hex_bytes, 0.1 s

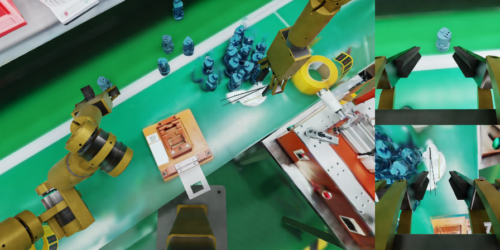R 226 641 290, 0 100 0, 31 0 -95, 39. L -306 668 276, -29 79 54, 88 0 47, 61. Camera 766, -2 97 25, 100 2 0

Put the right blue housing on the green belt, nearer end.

8008008008008008008ED72972C7548408047C6522
